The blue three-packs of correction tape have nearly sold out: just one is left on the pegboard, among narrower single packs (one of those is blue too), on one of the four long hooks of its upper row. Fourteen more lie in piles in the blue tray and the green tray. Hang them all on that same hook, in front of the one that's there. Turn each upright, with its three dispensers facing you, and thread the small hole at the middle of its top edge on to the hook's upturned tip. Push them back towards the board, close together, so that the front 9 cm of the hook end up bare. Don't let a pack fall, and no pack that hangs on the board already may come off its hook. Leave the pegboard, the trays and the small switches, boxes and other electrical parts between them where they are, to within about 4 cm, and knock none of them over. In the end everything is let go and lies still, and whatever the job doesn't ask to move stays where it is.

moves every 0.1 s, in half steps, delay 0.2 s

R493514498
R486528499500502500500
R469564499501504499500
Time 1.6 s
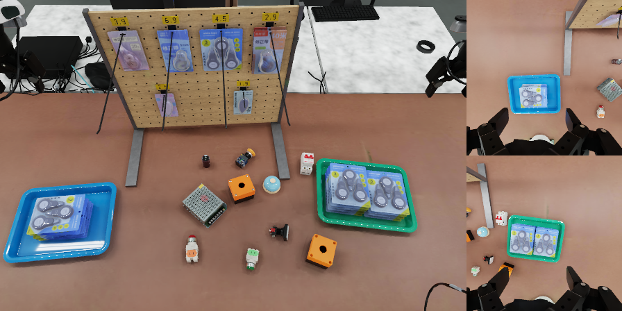C556 R633638387498600494600502502089e629584273 L369632386497600495600503504089e367583272

R453592497504508499500
R435624492504512499500
R426644481504514499500
R420652473506514497500
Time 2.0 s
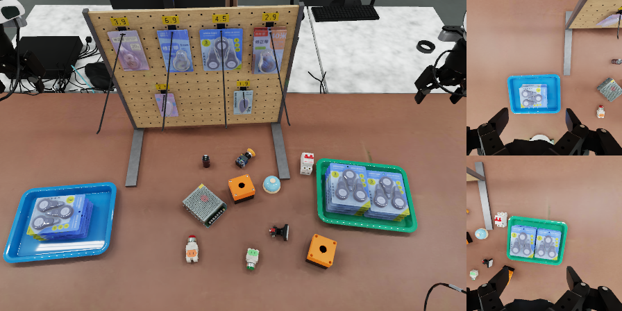C556 R629647389498600494600502501089e629584273 L369632386497600495600503504089e367583272

R419652468507514499500
R421650467507514499500
R424648467507516499500
R430636472507516499500
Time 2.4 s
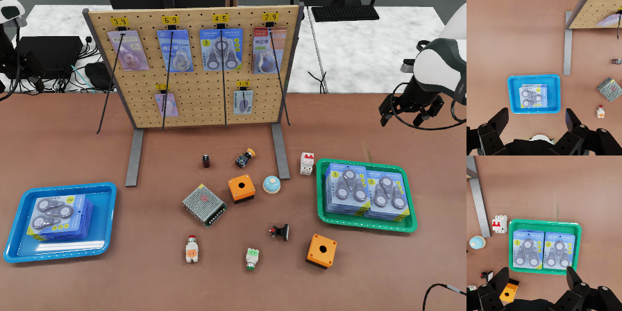C556 R617672388499600496600501495089e627584273 L369632386497600495600503504089e367583272

R434628479507514499500
R452610487504512499500
R468596494504508499500
R484570501503506500500
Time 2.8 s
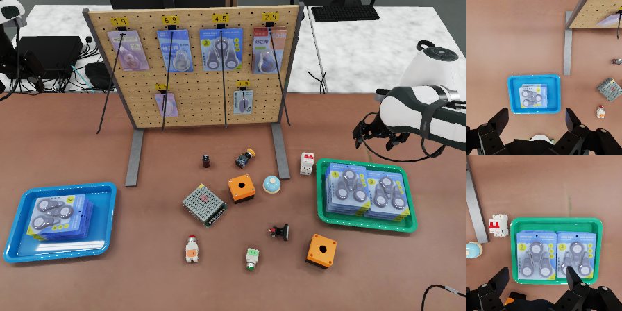C556 R606694384499600498599500489089e625584274 L369632386497600495600503504089e367583272

R493550504
R496526504
R496508504
R497500503
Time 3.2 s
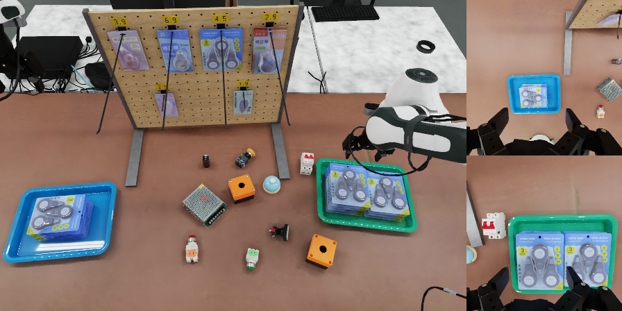C556 R603706384499600499599500488089e624586279 L369632386497600495600503504089e367583272

R496496501
R496496501
R496496501
R497496500
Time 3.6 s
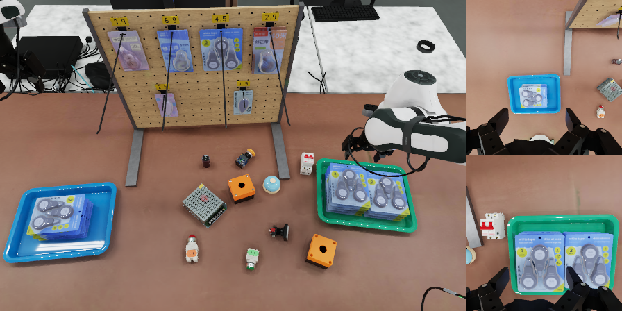C556 R603707384499600499599500488089e624586279 L369632386497600495600503504089e367583272

R497498500
R499498499
hold
R500498497
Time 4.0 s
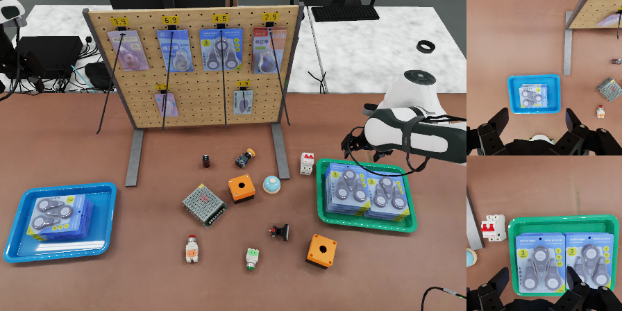C556 R603707385499600500599501486089e624586279 L369632386497600495600503504089e367583272

R502498496
R500498497
R500508497
R500518497
R500542497
R500564497
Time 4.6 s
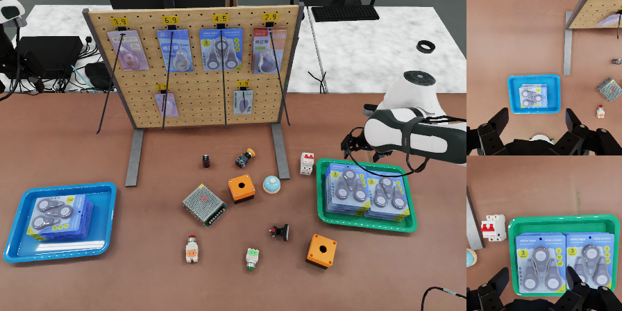C556 R603707384499600500599501486089e624586279 L369632386497600495600503504089e367583272

R500582500
R498594504
R498592507
R498586510
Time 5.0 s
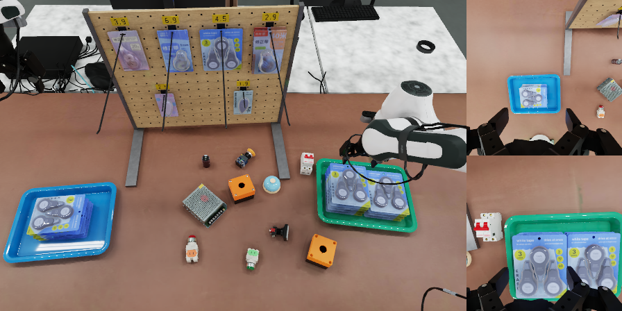C556 R603715383499600501599501486089e624587281 L369632386497600495600503504089e367583272

R498572510
R498562510
R498542510
R498528510
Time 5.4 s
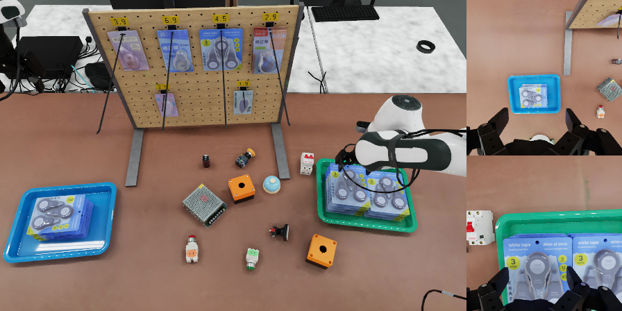C556 R603725383499600500599501486089e623589287 L369632386497600495600503504089e367583272

R500516508
R500510508
R500510508
R500510508
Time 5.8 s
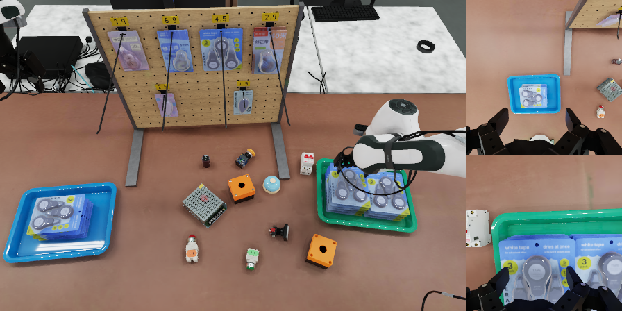C556 R603729383499600500599501486089e622591290 L369632386497600495600503504089e367583272

R500510508
R500508508
R500506508
R500504508
R500500506
hold
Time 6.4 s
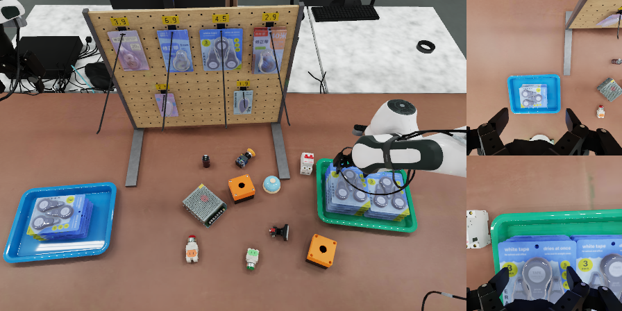C556 R603730383499600500599501486089e622591291 L369632386497600495600503504089e367583272

hold
R503498497
R502498496
R502498496
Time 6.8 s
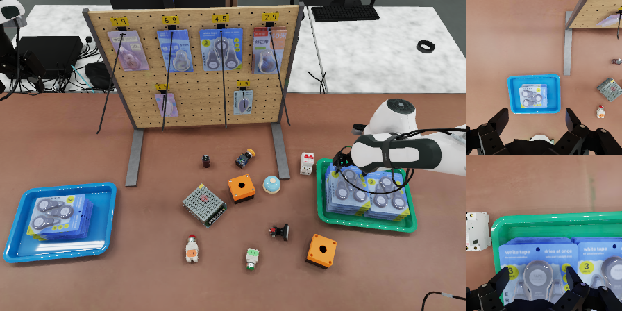C556 R603730384499600500599501486089e622592292 L369632386497600495600503504089e367583272

R502498496
R502498496
R502498496
R502498496
R502498496499500499460
R502498496499500499460
R500498497500500500460
R501498499500500500460
R501498499500500500460
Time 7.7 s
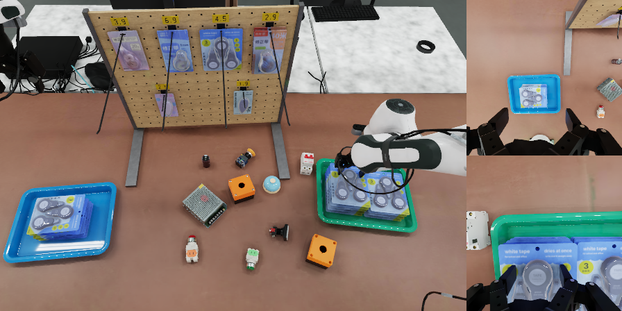C556 R603730384500600500599500487062e622592292 L369632386497600495600503504089e367583272

R501498499500500500460
R501498499500500500460
R501498499500500500460
R501498499500500500460
